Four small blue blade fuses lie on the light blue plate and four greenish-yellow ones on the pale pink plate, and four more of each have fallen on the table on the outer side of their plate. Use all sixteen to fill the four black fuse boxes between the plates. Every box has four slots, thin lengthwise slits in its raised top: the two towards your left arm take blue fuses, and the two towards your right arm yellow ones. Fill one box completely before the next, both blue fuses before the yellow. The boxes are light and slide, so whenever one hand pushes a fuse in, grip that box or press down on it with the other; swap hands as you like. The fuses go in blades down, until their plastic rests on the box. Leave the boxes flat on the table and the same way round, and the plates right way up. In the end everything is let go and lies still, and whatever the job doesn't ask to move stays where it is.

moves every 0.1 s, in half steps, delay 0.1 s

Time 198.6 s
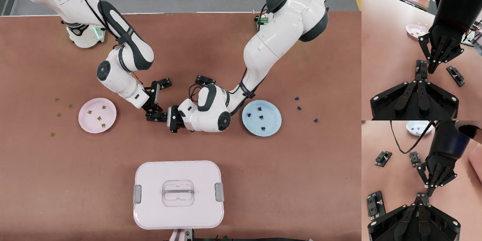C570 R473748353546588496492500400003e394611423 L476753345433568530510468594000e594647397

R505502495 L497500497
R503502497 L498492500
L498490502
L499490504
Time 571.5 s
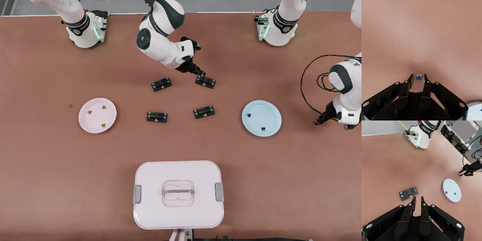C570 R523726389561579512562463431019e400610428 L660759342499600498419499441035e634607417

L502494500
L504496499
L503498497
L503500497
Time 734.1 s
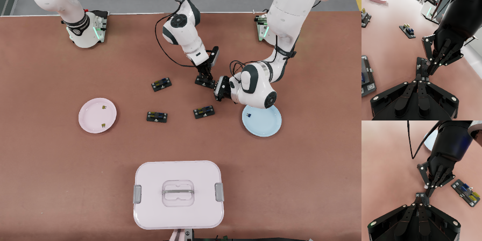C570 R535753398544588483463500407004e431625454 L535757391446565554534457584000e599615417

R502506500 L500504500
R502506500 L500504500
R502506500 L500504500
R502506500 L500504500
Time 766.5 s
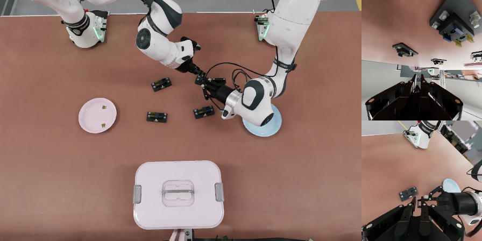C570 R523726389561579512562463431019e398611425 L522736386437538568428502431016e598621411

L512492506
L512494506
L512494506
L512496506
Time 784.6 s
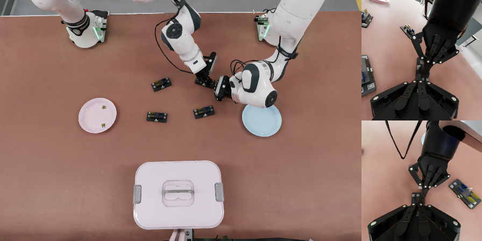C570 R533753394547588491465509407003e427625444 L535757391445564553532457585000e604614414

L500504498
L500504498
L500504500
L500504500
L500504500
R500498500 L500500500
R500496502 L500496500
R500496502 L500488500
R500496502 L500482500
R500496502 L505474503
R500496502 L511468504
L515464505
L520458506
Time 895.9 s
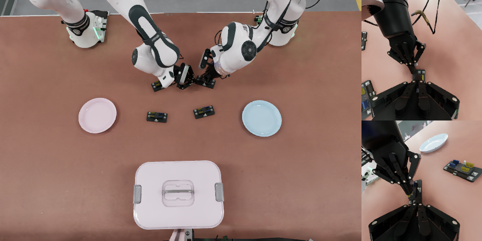C570 R518757396576565505469542415000e418620434 L523751400459588524533490594003e603603433

L490516492
L490516492
L490516492
L490516492
L490516492
L490516492
L490514492
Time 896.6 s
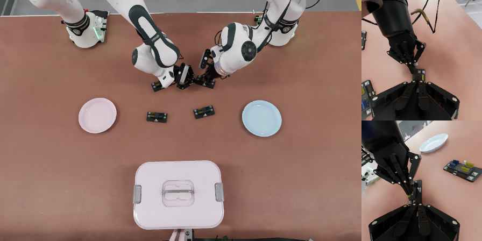C570 R518757396576565505469542415000e419620434 L523752399459588524534490594003e603603432

L490514494
L493516495
L493514495
L493514495
L493514495
L493514495
L493514495
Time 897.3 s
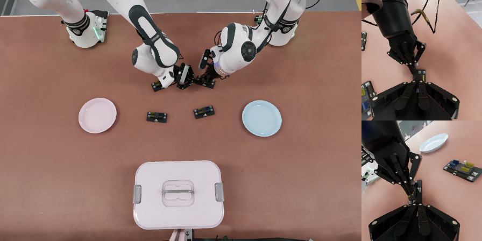C570 R518757396576565505469542415000e419620434 L523752399459588524534491594003e603603432

L493514495
L495514497
L495514497
L498514498
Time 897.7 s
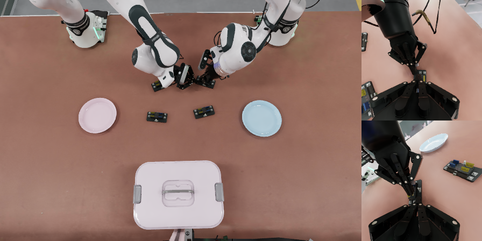C570 R518757396576565505469542415000e419620434 L522752399458588524534491594003e603603432

L498514500
L498514500
L498514500
L498514500
L498514500
L498512500
L498512500
L498512500
L498512500
L500500502
L501488504
L501482504
L499478504
L499474504
L499470504
L497472505
L497474505
L495476505
L495478505
L495478505
L495478505
L495478505
L497478505
L497480505
L501482504
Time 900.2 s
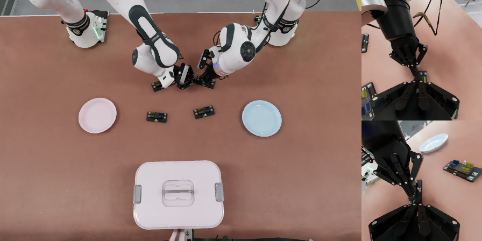C570 R518757396576565505469542415000e419620434 L521751398458588523534492594003e603603432

L503484505
L503486505
L503486505
L503486505
L503486505
L503486505
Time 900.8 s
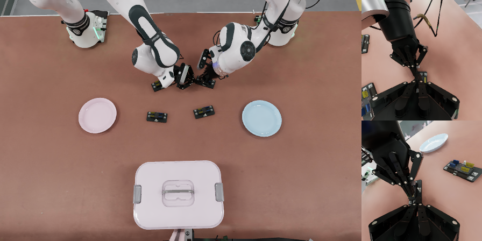C570 R518757396576565505469542415000e419620434 L521751399457587523534491594003e603603432

L505488503
L507492503
L509498502
L511502504
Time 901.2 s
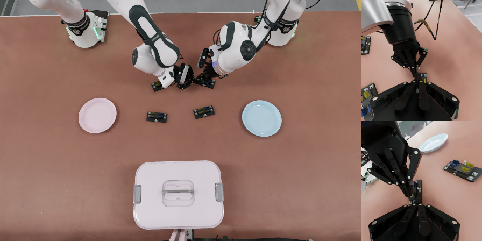C570 R518757396576565505469542415000e419620434 L520749399457587524533491594003e603602433

L511504504
L511504504
L511504504
L511504504
L511504502
L509502502
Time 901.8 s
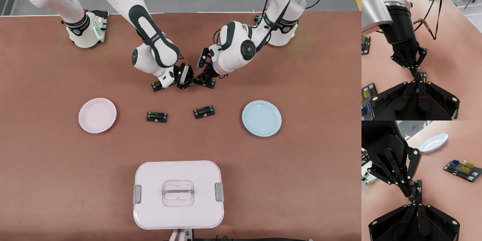C570 R518757396576565505469542415000e419620434 L521749399457587524534491594003e603602433

L506500501
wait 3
L502502500
L502506500
L502508500
L500510500
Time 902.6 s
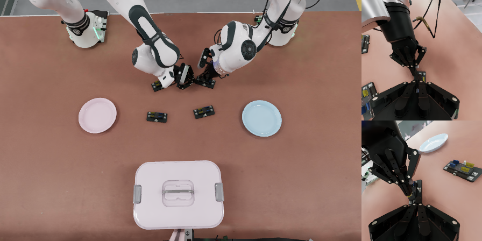C570 R518757396576565505469542415000e419620434 L522749399458587524534490594003e604602434

L500510500
L498512498
L498512498
L497512497
L495514497
L495514497
L495516497
L495516497
L495518497
L495518495
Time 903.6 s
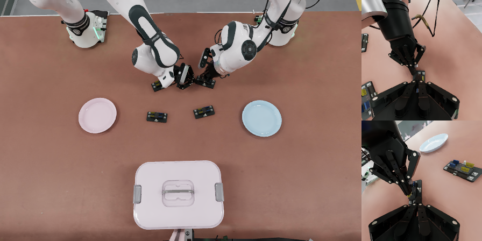C570 R518757396576565505469542415000e419620434 L522750400458588524534490594003e604602433

L493518495
L493518495
L493518495
L493518495
L490518494
L490518492
L488518490
L487516489
L488516490
L490514492
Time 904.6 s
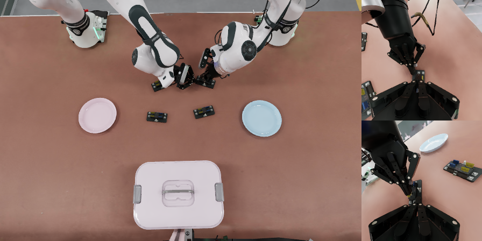C570 R518757396576565505469542415000e419620434 L523751400459588525533489594003e603602433

L490516494
L493516495
L493518495
L490520494
L490520492
L490520490
L488518490
L488516490
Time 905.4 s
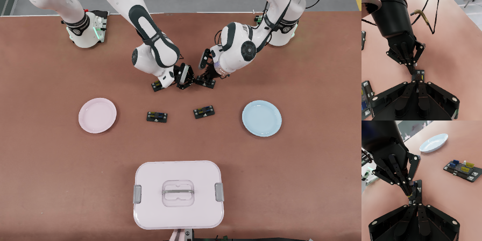C570 R518757396576565505469542415000e419620434 L523752400459588525533489594003e603603432

L488516490
L488516490
L488516490
L488514490
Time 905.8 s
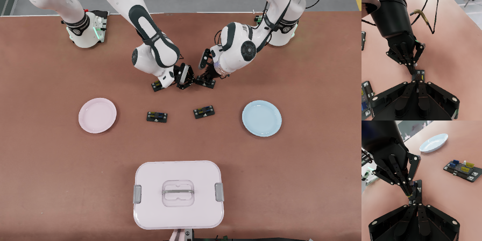C570 R518757396576565505469542415000e419620434 L523752400459588524534490594003e603603432

L488514490
L490514492
L492514494
L492514494
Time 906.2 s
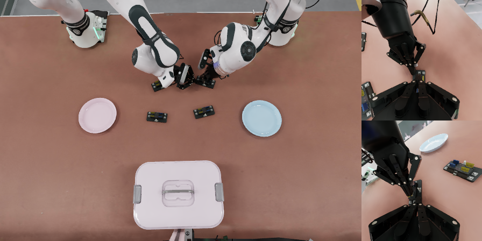C570 R518757396576565505469542415000e419620434 L522752400459588524534490593003e603603432

L492514494
L493514495
L493514495
L493514495
L493514495
L493514495
L493514495
L495514495
L495514495
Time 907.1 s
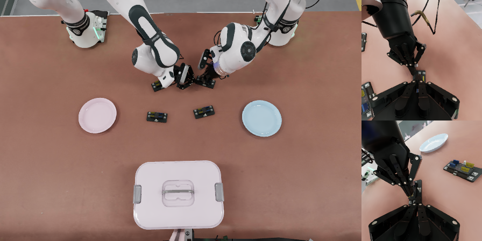C570 R518757396576565505469542415000e419620434 L522752399458588524534491594003e603603432

L495514497
L500500500
L503486503
L502480502
L502474500
R500500502 L502468498
R500496502 L502462498
R500488502 L502458498
R500480502 L502454502
R489468507 L503454503
R480458511 L505454505
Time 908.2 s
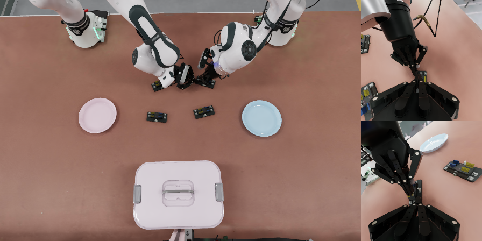C570 R518757396576565505469542415000e418620434 L521749398457587523534492594003e604602433

R469444515 L508454506
R455430520 L510454508
R450418515 L512456508
R447408510 L514456509
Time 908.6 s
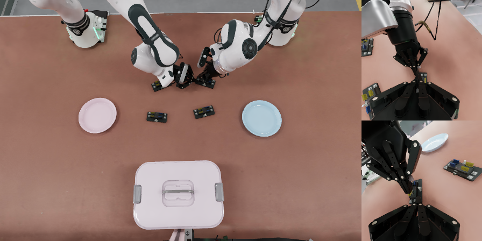C570 R517756397576565505469542415000e418619434 L520746398456587523534492594003e605601435

R432404497 L508456510
R413404487 L501454514
R393412479501500504500 L485456518503498495497
R384416477502500508500 L472458523503494495497
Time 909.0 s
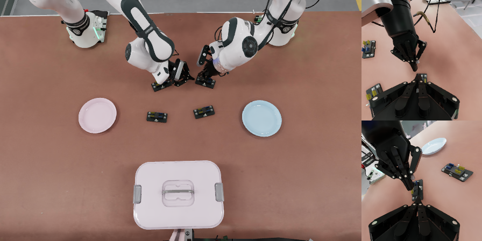C570 R509749395575566504469541414000e411612437 L519742398456587523534492594003e606600437

R383420481502500510500 L459462526505492495497
R384424485502500510500 L445466527505490497497
R384428487502500510500 L436472525505490497497
R384432485503500512500 L429476522503490497497
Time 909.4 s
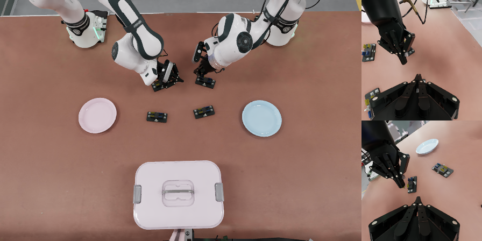C570 R495744390570571504466538414000e404606439 L512739401456586524530489595003e605600438

R404438491502500508500 L442484515503492497497
R404440493502500508500 L436494514503490497497
R400442492502500510500 L430500516503490497497
R391442490503500512500 L418502516505488497497
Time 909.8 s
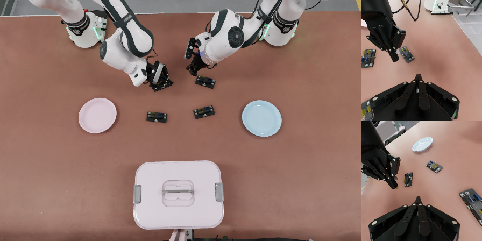C570 R483741386566575504464536414000e398602441 L504737404455586523526488596003e602601438

R406444492502502508500 L427502514503492497497
R404442493501502506500 L423504515503492497497
R400444494500502508500 L421504516503490497497
R393446489500502510500 L416504517503488497497
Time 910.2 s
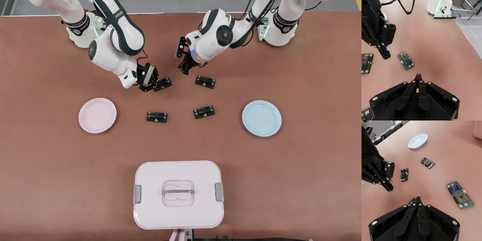C570 R473739382562579504462534414000e393599443 L495738407454586523523486596003e598603436

R409448496500502508500 L427502514503490497497
R406446494502502508500 L427506512503490497497
R403448495500500508500 L425508511503490497497
R393448491500502510500 L418512510503490497497
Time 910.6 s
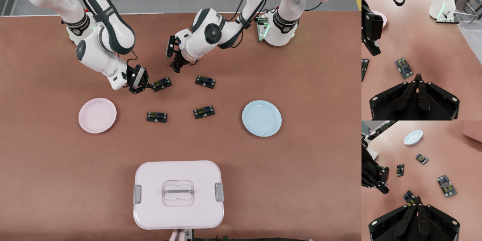C570 R461737378557582504460531414000e388597445 L484739410453585523518484597003e593607434

R409450496500502508500 L430510509503492497497
R407450496500502508500 L426514510503492497497
R405450495500502508500 L426516508502490498497
R398452492500502510500 L420518510502488498497
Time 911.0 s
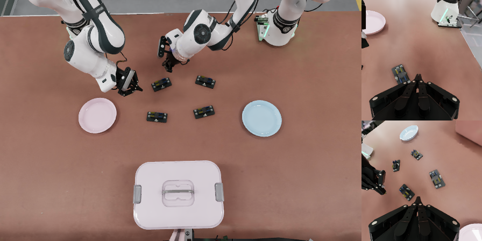C570 R448735374551586504459528413000e382595447 L474741412452585524514481597003e586612433

R411454497500504508500 L432516509502490498497
R411454495500504508500 L436518508502490498497
R407454496498502511500 L440520505502490498497
R398454492499502513500 L440522505503490497497
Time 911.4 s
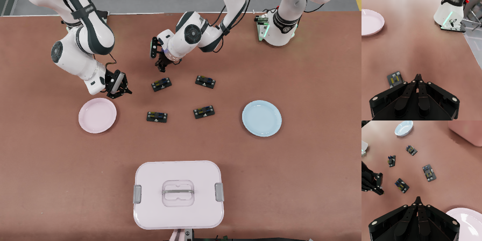C570 R436734369546589504457526413000e378594448 L465744415451584523510479597003e580617432

R418456498498502509500 L451516503502492498497
R420456499498504509500 L457520501502490498497
R427460502498504511500 L465520500502490498497
R429460504498504511500 L469518501502490498497
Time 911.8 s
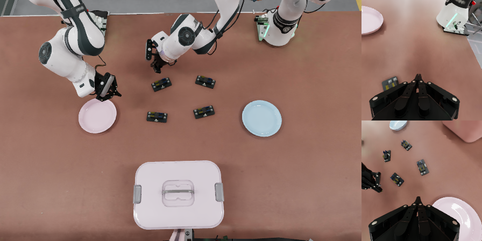C570 R426732366541591504456523413000e375593449 L460748416450584523506477597003e577621431

R440462507498504509500 L473514500502492498497
R446462508498502509500 L479508499502492498497
R453464510498502509500 L483504498500494500497
R458464512498504509500 L487502497
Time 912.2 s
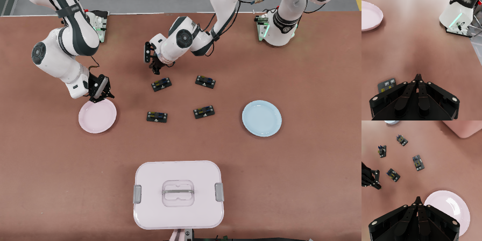C570 R418732364536593504455521413000e373593449 L458751416450584522503476597003e574624431

R463464510497504507500 L487500499
R465464510497504507500 L488498503502496500497
R470464511497504505500 L486494503
R470464511496504509500 L486492503
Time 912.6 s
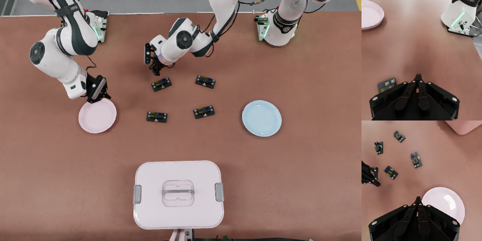C570 R415731363533594504454519413000e373593450 L458753415450584522502476597003e574625430

R468464511497502513500 L486490503
R470464511497504513500 L489490505
R478464511496504509500 L489490505
R484464512497504505500 L491490504
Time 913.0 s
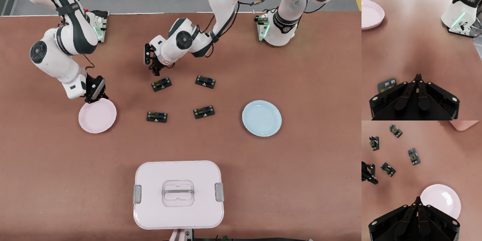C570 R412731363527596503453516413000e372593450 L457752415450584522501476597003e573625430

R486464511 L491492504
R486464511 L493494506
R488464511 L493494506
R488464511 L493494506
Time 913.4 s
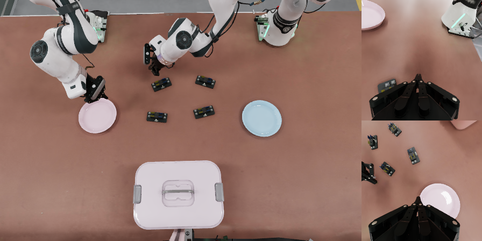C570 R412731363526596504453516413000e372593450 L457752415449583522501475597003e573625430

R488464511 L493494506
R488464511 L493494506
R488464511 L495494505
R490466510 L497496503
R494470510
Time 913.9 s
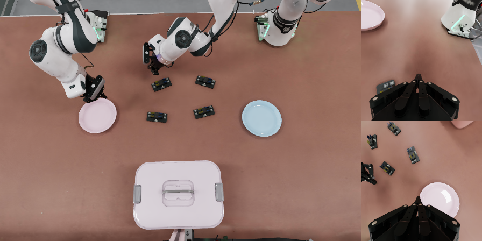C570 R411730363525597504452516414000e372592452 L456751416449583522501475597003e573625430

R497478507
R501484504 L503500497
R502488502 L503500497
R502490500 L503500497
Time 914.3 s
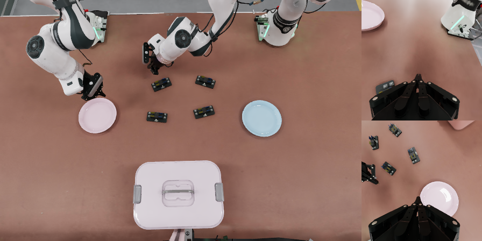C570 R411728364526597503452516414000e370592454 L456751416449583522500475597003e573625431

R502490500 L503500497
R502490498 L503500497
R500490498
R500492500
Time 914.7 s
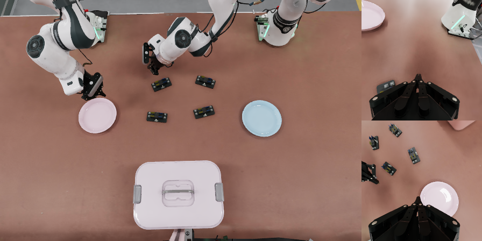C570 R411728364526597503452515414000e370592454 L456752416449583522500475597003e573625431

R500494500
R500496500
R500496498
R500496498
R500496498
R500496498
R500496498
R500496498
hold
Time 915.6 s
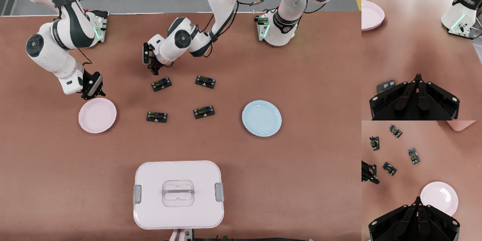C570 R411727364526597502452515414000e370592455 L456752416450584522501475597003e573625431

hold
L502506500
L502512500
L502518500
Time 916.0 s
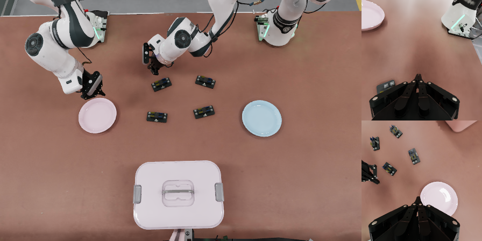C570 R411727364526597502452515414000e369591456 L456752416450584522501475597003e573625431

L502522502
L500524502
L500526500
L500524500
L498522498
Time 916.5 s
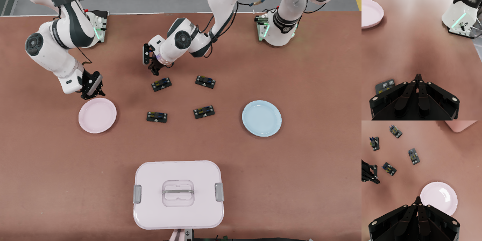C570 R411727364526597502452515414000e369591456 L457753416450584522500475597003e573626430

L495518497
L495516497
L495514495
L495514495
